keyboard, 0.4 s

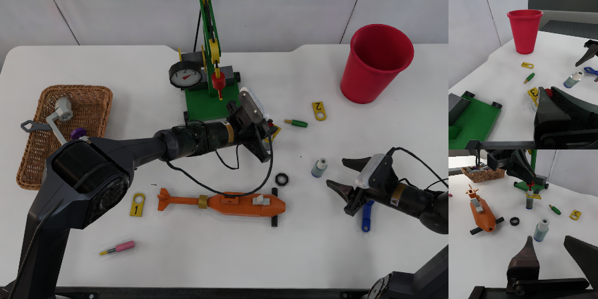R 260 789 307, -66 50 56, 64 -1 77, 62. L 95 741 408, 75 51 41, 48 0 -88, 15. Camera 853, -1 90 43, 100 2 0

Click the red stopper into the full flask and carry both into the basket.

L> f10 s1 x15
